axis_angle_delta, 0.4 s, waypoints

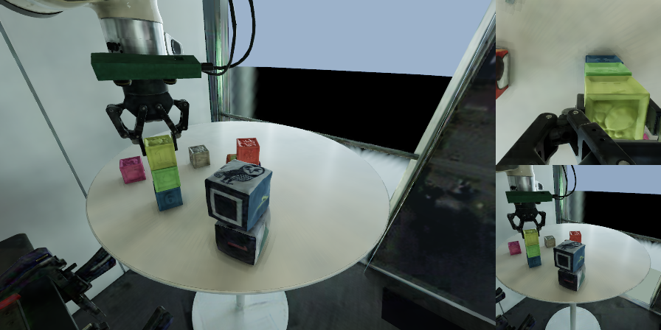R 439 0 149, 1 0 -100, -89 46 0, 57. Camera 237 -361 324, 72 48 -49, 57 -82 3

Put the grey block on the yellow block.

position: 0.0 0.4 1.6; rotation: -0.02 0.14 0.99 0.5; gripper: 8.0
